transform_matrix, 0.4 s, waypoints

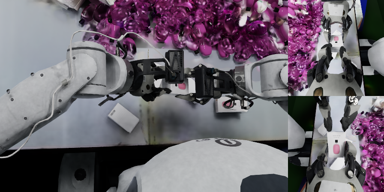R 266 -53 129, 0 82 -58, 100 0 0, 51. L 267 -8 164, 0 -82 -57, -100 0 0, 23. Camera 153 197 857, 11 -21 -97, -2 -98 21
right matrix: 0.000 1.000 0.000 0.266 0.575 0.000 0.818 -0.053 0.818 0.000 -0.575 0.129; gripper: 0.051
left matrix: 0.002 -1.000 0.004 0.267 -0.572 -0.005 -0.820 -0.008 0.820 -0.001 -0.572 0.164; gripper: 0.023

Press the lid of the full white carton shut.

right matrix: -0.001 1.000 0.000 0.263 0.587 0.000 0.809 -0.047 0.809 0.001 -0.587 0.128; gripper: 0.047
left matrix: 0.004 -1.000 0.003 0.268 -0.570 -0.005 -0.821 0.007 0.821 0.001 -0.570 0.173; gripper: 0.022
